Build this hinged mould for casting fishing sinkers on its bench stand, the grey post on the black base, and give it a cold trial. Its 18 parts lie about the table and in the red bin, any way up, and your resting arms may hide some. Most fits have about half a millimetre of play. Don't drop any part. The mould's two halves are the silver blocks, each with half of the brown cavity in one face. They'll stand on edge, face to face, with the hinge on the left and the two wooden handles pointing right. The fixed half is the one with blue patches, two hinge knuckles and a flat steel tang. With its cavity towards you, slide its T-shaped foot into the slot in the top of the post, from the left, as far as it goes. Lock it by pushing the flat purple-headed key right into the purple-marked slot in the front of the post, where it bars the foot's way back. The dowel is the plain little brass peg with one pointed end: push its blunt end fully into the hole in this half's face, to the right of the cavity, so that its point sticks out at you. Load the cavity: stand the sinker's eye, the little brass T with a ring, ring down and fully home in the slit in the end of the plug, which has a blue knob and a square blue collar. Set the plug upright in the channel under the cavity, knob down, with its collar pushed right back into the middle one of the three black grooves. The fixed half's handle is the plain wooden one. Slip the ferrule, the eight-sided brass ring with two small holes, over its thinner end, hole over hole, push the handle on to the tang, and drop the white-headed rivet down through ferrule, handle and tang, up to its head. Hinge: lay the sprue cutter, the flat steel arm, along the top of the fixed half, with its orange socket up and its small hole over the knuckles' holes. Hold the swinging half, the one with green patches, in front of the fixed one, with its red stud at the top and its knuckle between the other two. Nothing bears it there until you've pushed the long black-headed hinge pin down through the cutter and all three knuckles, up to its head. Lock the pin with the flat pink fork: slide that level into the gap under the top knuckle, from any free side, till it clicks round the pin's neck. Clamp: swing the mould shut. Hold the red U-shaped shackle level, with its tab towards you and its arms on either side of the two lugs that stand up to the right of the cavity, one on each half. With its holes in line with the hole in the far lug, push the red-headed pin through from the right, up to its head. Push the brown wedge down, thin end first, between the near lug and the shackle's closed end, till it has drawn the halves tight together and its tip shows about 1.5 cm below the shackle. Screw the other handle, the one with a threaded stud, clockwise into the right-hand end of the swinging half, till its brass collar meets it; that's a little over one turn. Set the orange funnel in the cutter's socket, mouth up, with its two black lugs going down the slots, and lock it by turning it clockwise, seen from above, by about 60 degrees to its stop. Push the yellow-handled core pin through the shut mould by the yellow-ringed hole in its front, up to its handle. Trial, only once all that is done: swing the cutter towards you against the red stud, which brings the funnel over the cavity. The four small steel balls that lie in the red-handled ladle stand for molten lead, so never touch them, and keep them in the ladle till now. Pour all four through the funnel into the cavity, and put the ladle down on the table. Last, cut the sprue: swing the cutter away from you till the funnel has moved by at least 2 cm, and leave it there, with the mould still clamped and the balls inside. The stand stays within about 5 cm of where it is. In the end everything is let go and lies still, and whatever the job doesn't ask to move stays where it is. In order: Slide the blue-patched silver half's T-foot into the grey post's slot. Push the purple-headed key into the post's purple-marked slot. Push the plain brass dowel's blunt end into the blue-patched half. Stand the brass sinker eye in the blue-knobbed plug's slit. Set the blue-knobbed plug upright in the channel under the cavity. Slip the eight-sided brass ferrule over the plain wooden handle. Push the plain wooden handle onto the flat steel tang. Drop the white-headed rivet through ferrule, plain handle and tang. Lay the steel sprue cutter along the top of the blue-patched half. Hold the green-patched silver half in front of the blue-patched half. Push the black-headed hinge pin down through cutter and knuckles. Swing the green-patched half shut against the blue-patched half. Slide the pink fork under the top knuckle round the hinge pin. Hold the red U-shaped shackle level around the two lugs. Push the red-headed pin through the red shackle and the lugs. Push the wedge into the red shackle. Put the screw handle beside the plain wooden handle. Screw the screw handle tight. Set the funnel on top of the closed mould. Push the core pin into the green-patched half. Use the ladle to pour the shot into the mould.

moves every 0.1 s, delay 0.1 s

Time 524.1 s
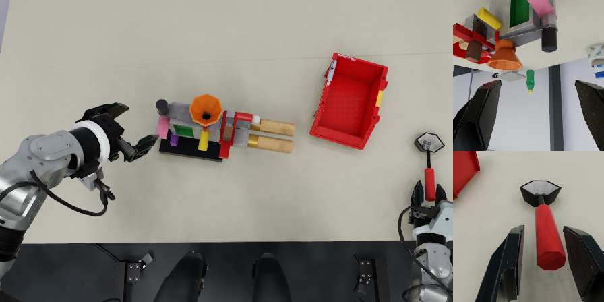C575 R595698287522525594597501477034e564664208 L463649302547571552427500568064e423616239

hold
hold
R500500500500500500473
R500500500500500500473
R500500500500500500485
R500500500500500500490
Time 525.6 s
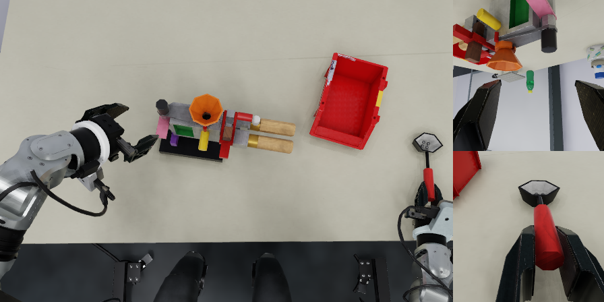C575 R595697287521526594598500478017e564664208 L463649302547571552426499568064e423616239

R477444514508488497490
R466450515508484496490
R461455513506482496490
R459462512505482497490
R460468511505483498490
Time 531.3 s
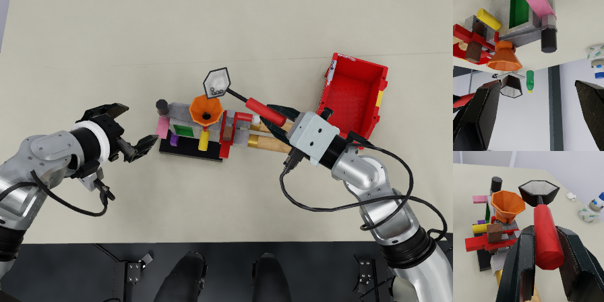C575 R509648307423522560552467578017e563646239 L463649302547571552426499568064e423616239

R498500496520500488490
R498501496520500488490
R498502495520501487490
R497504495520501487490
R497506495520501487490
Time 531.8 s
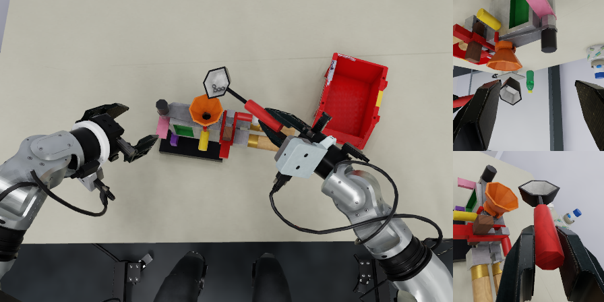C575 R509647305427517566544437564017e564646236 L463649302547571552426499568064e423616239

R497506495520501487490
R498506495518501488490
R498507495516501489490
R499508496514501490490
R499508497512501490490
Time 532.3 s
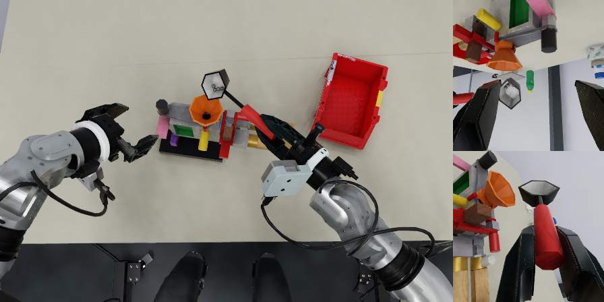C575 R507647303429511570532417546017e565647233 L463649302547571552426499568064e423616239

R499507497511501492490
R500508497510501493490
R500508497509501494490
R500507498508501494490
R500507498507501494490
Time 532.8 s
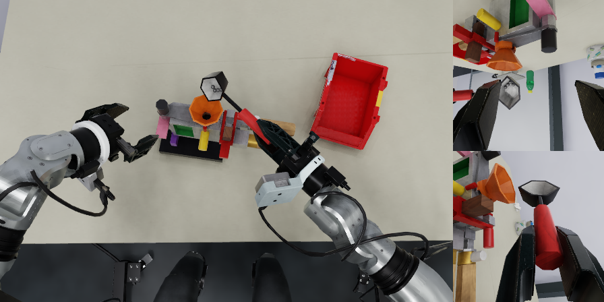C575 R506649302431506572522407529017e566648232 L463649302547571552426499568064e423616239

R500508498506501494490
R500507498506501495490
R500506498507501495490
R500506498507501495490
R500506498506501495490
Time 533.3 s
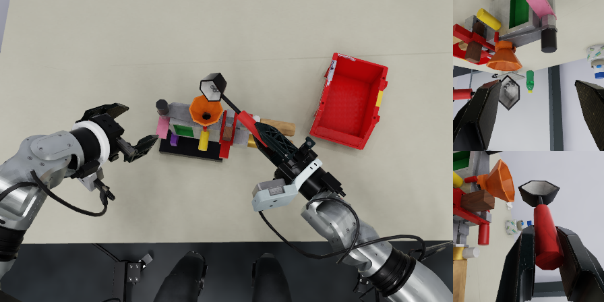C575 R506649301431504572514403518017e566649232 L463649302547571552426499568064e423616239

R500506498506501495490
R500506498506501495490
R500507498507501495490
R500507498507501496490
R500506498507501496490
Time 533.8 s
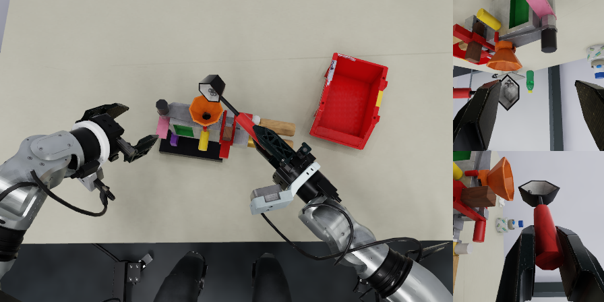C575 R505649301431501573507401508017e566649232 L463649302547571552426499568064e423616239

R500506497506501496490e500498499
R500506497507501495490
R500507497508501494490
R500505498510501494490
R499505497510501494490
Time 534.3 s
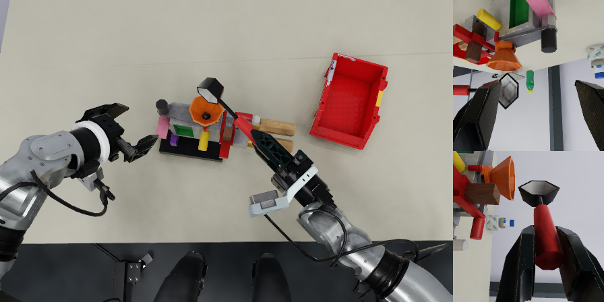C575 R504650300431498573499400496017e566649232 L463649302547571552426499568064e423616239

R500506497509501494490
R501506498509501493490
R500506498506501496490
R501505499503501498490
R502504500
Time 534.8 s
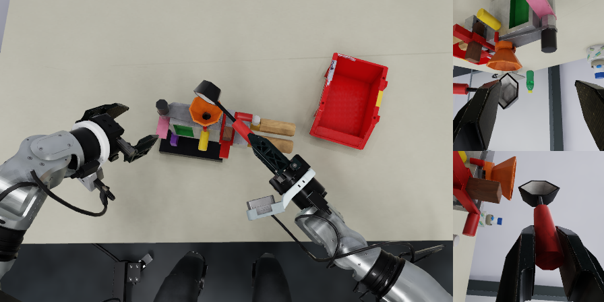C575 R504651299431494572491402484017e565650232 L463649302547571552426499568064e423616239

R502504500
R502505500
R502505499
R502503500
hold
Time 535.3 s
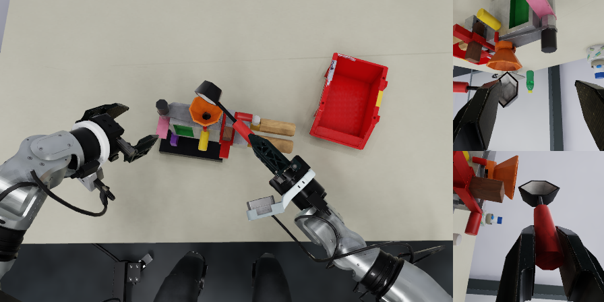C575 R504652299431494572491402483017e565650232 L463649302547571552426499568064e423616239

hold
hold
R500488497496499500490
R501476494493498500490
R501476488486496502490
R500483482482495504490
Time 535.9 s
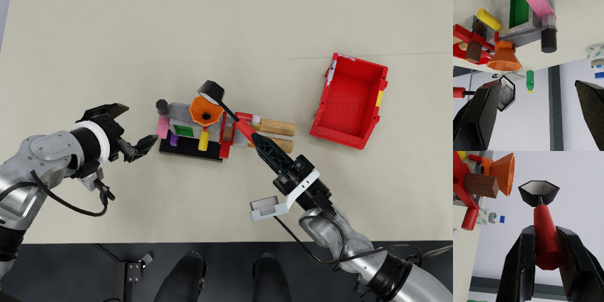C575 R505649298431498573489401487017e566647231 L463649302547571552426499568064e423616239

R500491479479495507490
R500493478479497508490
R500497479479497510490
R500500480479498511490
R499504481479498513490
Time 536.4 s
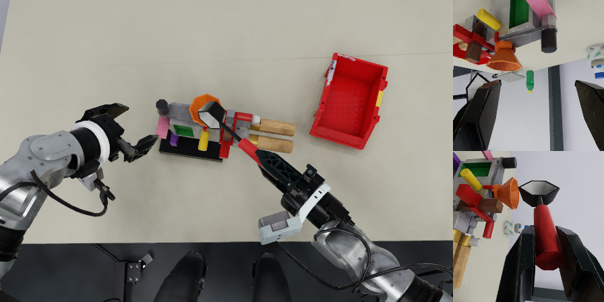C575 R506645290428513568496401514017e567633222 L463649302547571552426499568064e423616239

R499506483479499514490
R499509484479499514490
R500513486479500514490
R501515487479501514490
R501517487479501515490
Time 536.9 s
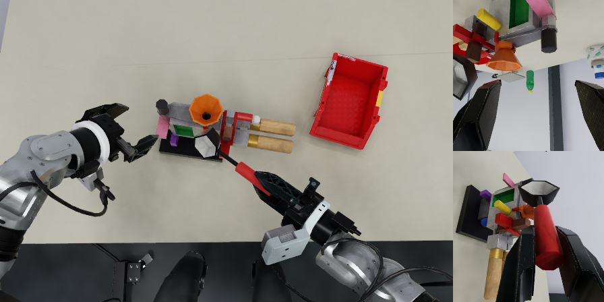C575 R505650281423519561513411544017e563623217 L463649302547571552426499568064e423616239

R503518487479501515490
R503518487480501515490
R503518487480501515490
R503517488480502515490
R504517489480502515490
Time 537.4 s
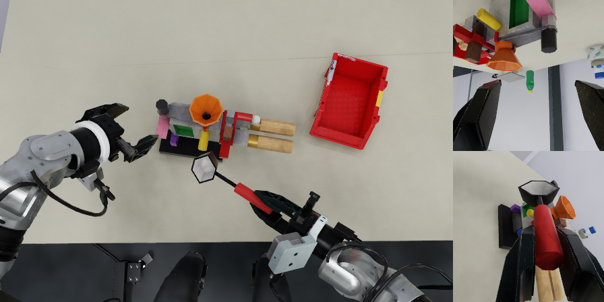C575 R505657275420520556527428564017e563622217 L463649302547571552426499568064e423616239

R505518489480503515490
R507518491481504515490
R508519491481505515490
R510523494481505515490
R511527495480506515490
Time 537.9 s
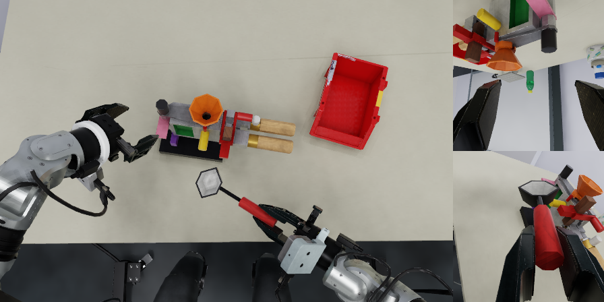C575 R507665271418518555542454578017e565626218 L463649302547571552426499568064e423616239

R514533499483507512490
R517537502484507509490
R516536503487506507490
R517535503488508505490
R517532502490508504490
